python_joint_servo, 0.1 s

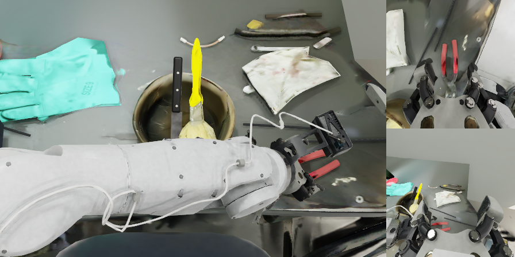R joints -78 -40 125 -126 -22 -2 65, 460 -382 280, 94 24 -25, 25 -97 1, 120. L joints 157 107 -152 -73 -30 11 -18, 384 -295 52, 26 -65 -71, -93 -38 1, 77. Camera 147 -7 875, 36 -9 -93, -4 -100 8
right.servo_j([-1.364, -0.700, 2.176, -2.192, -0.391, -0.037, 1.137])
right.gripper.move(0.120)
left.servo_j([2.736, 1.870, -2.656, -1.282, -0.530, 0.201, -0.309])
left.gripper.move(0.077)

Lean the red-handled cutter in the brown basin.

left.servo_j([2.742, 1.871, -2.652, -1.275, -0.527, 0.195, -0.306])
left.gripper.move(0.078)
